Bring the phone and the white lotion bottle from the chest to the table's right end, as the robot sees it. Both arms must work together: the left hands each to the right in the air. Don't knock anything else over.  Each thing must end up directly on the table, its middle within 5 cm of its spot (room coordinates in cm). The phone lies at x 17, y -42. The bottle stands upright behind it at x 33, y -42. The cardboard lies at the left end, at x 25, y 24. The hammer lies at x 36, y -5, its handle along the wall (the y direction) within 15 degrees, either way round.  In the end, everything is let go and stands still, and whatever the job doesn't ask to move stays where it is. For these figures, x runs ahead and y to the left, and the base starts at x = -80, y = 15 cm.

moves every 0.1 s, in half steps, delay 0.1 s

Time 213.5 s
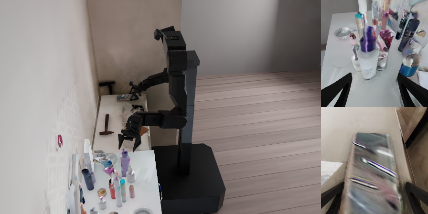C535 R436822756425566491487499599099e541753754 L457757519476539411403498525074e532760589

R498424476497498506500 L504512432
R487398467497500512500 L497514443498502498500
R474386457499498516500 L494508455
R474388453498498518500 L498502460
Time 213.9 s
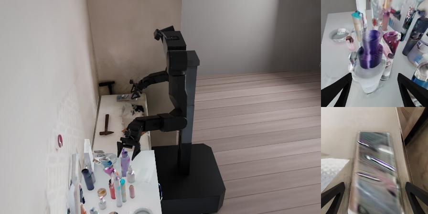C535 R439813753428569492488500599099e545752753 L456761509476539411403499526074e532758585

R481410464499498516500 L497498470
R485426470497498514500 L498496478
R488446481497498512500 L500492484
R487454485499498514500 L501490486
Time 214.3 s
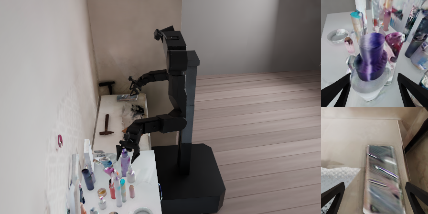C535 R438806750427568491488500599099e548752751 L456762506476539411403499526074e531758583

R489462485499498512500 L501488488
R491464485497498510500 L501488488
R489464485497498510500 L499488488
R489464487499500510500 L501488488
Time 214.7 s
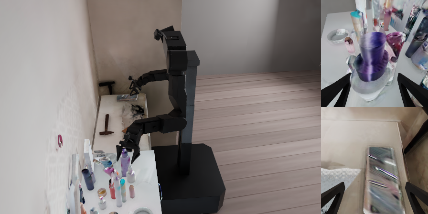C535 R437805749426567491488500599099e548752751 L456762506476539411403499526074e531758583

R491472489499500508500 L501490492
R497484494 L500496498
R500494500
hold
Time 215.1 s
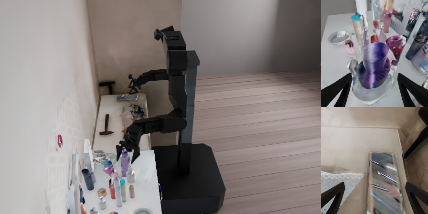C535 R437801748424565491488500599099e549752750 L456761505476538411403500526074e531757582

hold
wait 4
L500500500500500500460
L500502500500500500460
L500502500500500498460
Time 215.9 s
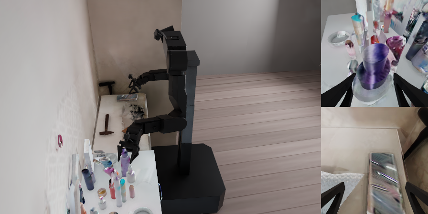C535 R437801748424564491488500599099e549752750 L456761505476538411403500526053e531757582

L500500500500500500471
L500498498498500500472
L500500500500500500472
hold
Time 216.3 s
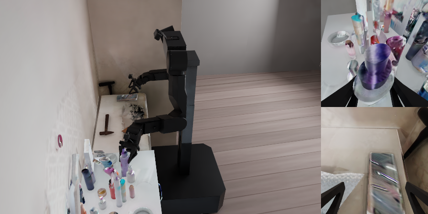C535 R437801748424564491488500599099e549752750 L456761505476538411403499526044e531757582

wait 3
L502496502
L502492504
L504482518
L507470533
R499498492500496502500 L506464561496506502490
R500496484498494502500 L506468585498510504490
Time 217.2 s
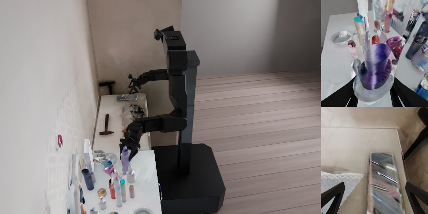C535 R436801748424564490487500599099e549752750 L457757507477539411403501525044e533757582

R500492460496488504500 L496482612500522504490
R500486438495482508500 L484492627502532504490
R502482410493474509494 L475492634500542502490
R504480398493468511494 L469492636500548504490
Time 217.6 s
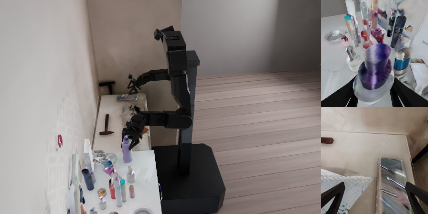C535 R436798738422559479476503597097e549752750 L455755530459538417411502545044e542758589

R502478392491466513494 L465494639502550504490
R504480394493468511500 L467498640502550502490
R502480398495468512500 L465496641504552504490
R496474393493468515500 L469498640504550504490
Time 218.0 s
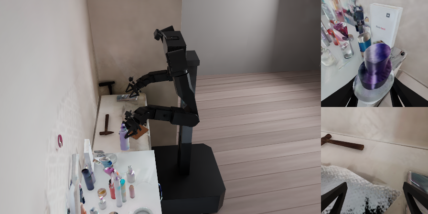C535 R437794717425550458455507589091e547753750 L447755556432538437433502574044e551757592

R492472395493468515500 L471500636504552504490
R488470394493468515500 L471504634504554502490
R488470392493468515493 L476510622502556502490
R490472393491468515493 L477510616502560502490
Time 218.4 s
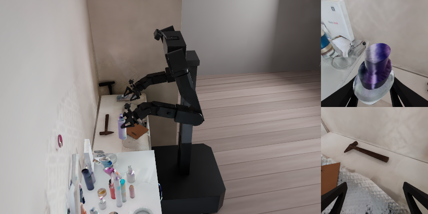C535 R437788697432540439436507576088e541755750 L440758583413538469466498594044e556755590

R492474393491468515494 L480514607498560500490
R494482393493468513500 L480520609498560500490
R494486393493468511500 L478528606498560500490
R494494395493470509500 L474530604500560500490
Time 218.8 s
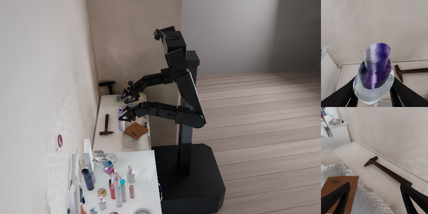C535 R437779676443526422419502559082e532758748 L437762607408538510510499599044e553751579

R494506413495476506500 L468522601498558502490
R497512427496480504500 L468522603498558502490
R496520453500486500500 L470524606500560500490
R495524471502492496500 L468526603500560500490
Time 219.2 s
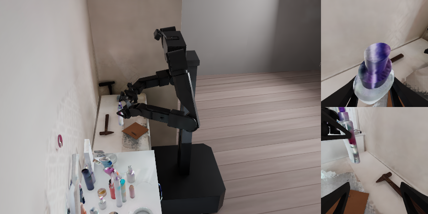C535 R437776662454518413412499547082e524760745 L433766630421537549552499585044e540750571

R495526487 L470526588498552500490
R497526494 L471524578498544500490
R496526496 L479516552500530500490
R496526496 L483510535502518498490
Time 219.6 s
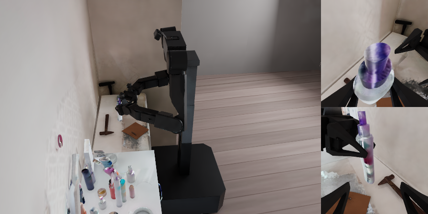C535 R437776661455518413411499546082e522760744 L430771645441538571577501564044e524750568

R496526496 L490504519502508498490
R496526496 L491496511
R496518496 L493492507
R496508498 L493490507
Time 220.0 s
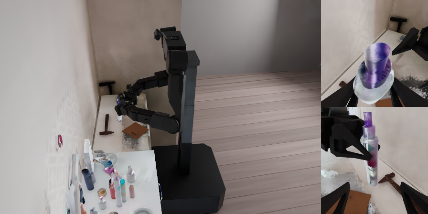C535 R437778660455520413411500546082e521760744 L429773646444540573579500561044e519749568

R498504500 L493490507
L493490507
L495492506
L498496504
